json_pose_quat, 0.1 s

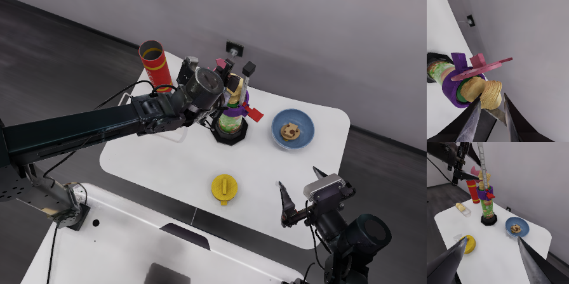R 257 -211 242, 69 64 -34, 68 -73 0, 87. L 408 5 288, 77 -29 -56, 52 -20 83, 37. Camera 75 -68 912, 28 10 -95, 34 -94 0
{"right": {"position": [0.257, -0.211, 0.242], "rotation": [0.210, -0.762, -0.301, -0.533], "gripper": 0.087}, "left": {"position": [0.408, 0.005, 0.288], "rotation": [0.385, 0.728, 0.502, 0.266], "gripper": 0.037}}

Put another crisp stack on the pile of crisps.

{"right": {"rotation": [0.209, -0.763, -0.301, -0.533], "gripper": 0.088}, "left": {"position": [0.403, 0.005, 0.286], "rotation": [0.379, 0.733, 0.501, 0.262], "gripper": 0.036}}
